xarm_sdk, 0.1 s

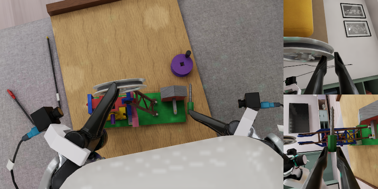R 224 -104 162, 62 74 -24, -12 -21 -97, 12. L 267 38 333, 73 -65 20, -12 18 98, 11. Camera 163 17 781, 19 -4 -98, -20 -98 0
right.set_servo_cartesian([223.5, -103.6, 162.0, -103.9, -2.4, -39.3])
right.set_gripper_position(279)
left.set_servo_cartesian([266.7, 38.3, 332.6, 78.2, 3.1, 47.7])
left.set_gripper_position(240)

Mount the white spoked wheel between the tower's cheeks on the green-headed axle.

right.set_servo_cartesian([218.8, -90.5, 168.3, -100.9, -0.8, -39.4])
right.set_gripper_position(0)
left.set_servo_cartesian([268.9, 38.4, 332.7, 78.1, 6.3, 46.2])
left.set_gripper_position(0)
